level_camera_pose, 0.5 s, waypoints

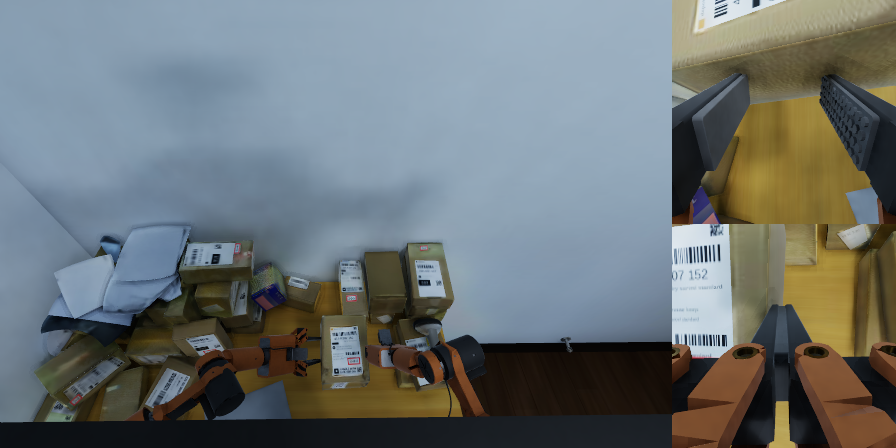R 95 843 310, -20 89 42, 98 17 10, 0. L -48 855 314, 55 75 36, 2 42 -91, 47. Base. Camera 1065, 0 75 66, 100 0 0
R524711328480589542598517510000 L488714329555575536502542409047 B500500500

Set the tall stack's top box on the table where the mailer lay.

R521717324478588542598519511000 L485720325556574535502542409048
